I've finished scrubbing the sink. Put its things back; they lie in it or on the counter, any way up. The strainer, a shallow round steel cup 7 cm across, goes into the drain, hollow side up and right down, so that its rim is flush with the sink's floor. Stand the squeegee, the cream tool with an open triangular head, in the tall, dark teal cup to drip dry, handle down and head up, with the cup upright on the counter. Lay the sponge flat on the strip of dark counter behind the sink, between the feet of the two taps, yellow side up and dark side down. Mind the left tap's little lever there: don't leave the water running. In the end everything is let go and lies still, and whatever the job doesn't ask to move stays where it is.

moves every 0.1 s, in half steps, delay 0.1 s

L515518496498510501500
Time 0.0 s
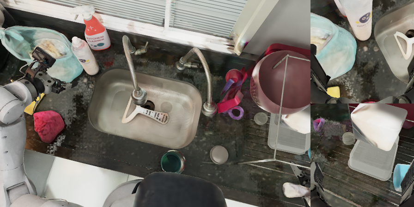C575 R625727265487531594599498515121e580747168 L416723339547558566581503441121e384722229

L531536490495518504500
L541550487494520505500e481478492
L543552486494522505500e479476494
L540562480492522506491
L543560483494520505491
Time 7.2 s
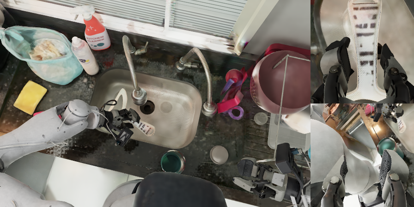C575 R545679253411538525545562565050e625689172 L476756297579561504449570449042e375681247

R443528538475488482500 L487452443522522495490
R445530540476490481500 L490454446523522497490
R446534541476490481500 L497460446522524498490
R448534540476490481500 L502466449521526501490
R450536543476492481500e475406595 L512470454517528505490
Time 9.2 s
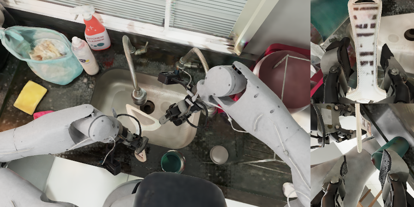C575 R503705290441576472568565533050e588649244 L484734275545588485427547549042e381677258

R497504503 L509496470500524513490
L510494471499522511490
L504498476496514508490
Re493490498 L501500479496512508490
Re492488496 L502500477496514508490
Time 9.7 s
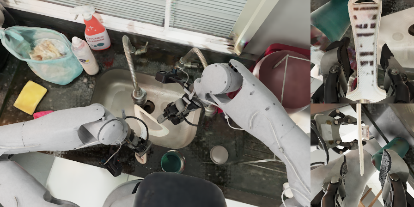C575 R503706290442576471569565532050e586649246 L487731273536592484432538563042e387674265

L504500476498516510490
L502502477498518510490
L501502476498516510490
L496504480494508508490
L493508482491504505490
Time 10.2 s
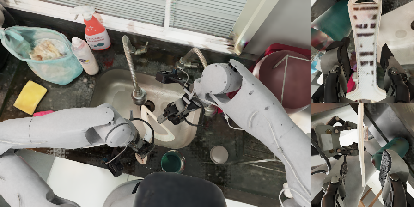C575 R503706290442576471569565532050e586648245 L488730272530594484436532570042e390673269

L492510484493502504490
L492510481493504504490
L492510481491504505490
L492510481491502505490
L496504488
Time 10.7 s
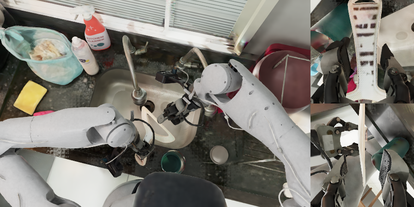C575 R503706290442576471569565532050e586648245 L488731271529594481436533570042e391672269

L496502493
L498502494
L497502497
hold
hold
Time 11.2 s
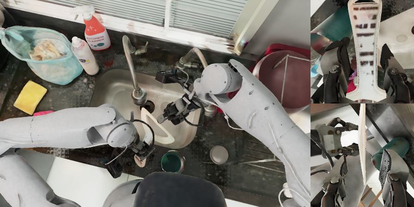C575 R503706290442576471569565532050e585648246 L487731270529594481436534569042e391672269

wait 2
R488516494
R476532489502498499500
R471542480
R472540482
R479532486
R486524489
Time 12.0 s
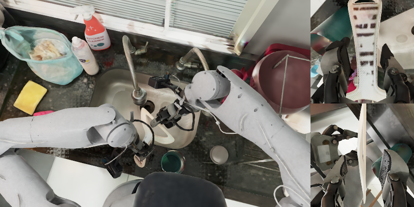C575 R496714287442576472569565533050e584650247 L487731270528594481436534569042e391672269

R494514492500500500460 Le502486499
R498508494500500500460 Le502484499
R500504497500500500463
R502502499500500500482
hold
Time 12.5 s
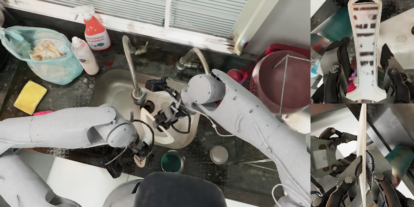C575 R495715287442576472569565534003e583650248 L487731270528594481436534569042e391670269

hold
L501500502500500500533
L501498502500500500533
L500498500500500500528
L500500500500500500510
